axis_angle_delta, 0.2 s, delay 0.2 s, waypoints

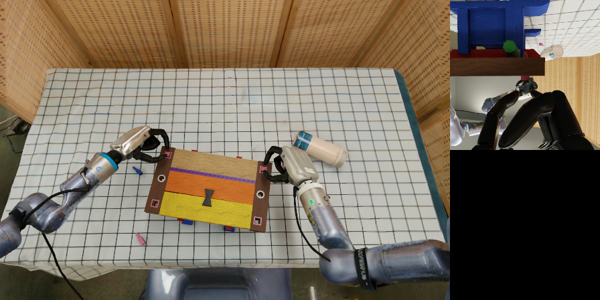R 427 -131 175, 10 89 -45, 99 -12 -1, 17, tips -20 101 105, -40 118 133, -40 85 90, -52 87 72, -66 87 59. L 471 136 176, -17 -93 -33, 98 -18 0, 17, tips 14 98 106, 39 115 134, 33 85 81, 45 87 64, 61 89 53. Camera 204 -32 850, 37 1 -93, 1 -100 -1

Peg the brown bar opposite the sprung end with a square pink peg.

right position: 0.0 0.0 0.0; rotation: 0.80 0.59 0.11 0.2; gripper: 2.4; thumb: 0.0 0.0 0.0; index: 0.0 0.0 0.0
left position: 0.0 0.1 0.0; rotation: 0.48 -0.02 0.88 0.3; gripper: 2.3; thumb: 0.0 0.0 0.0; index: 0.0 0.0 0.0; ring: 0.0 0.0 0.0
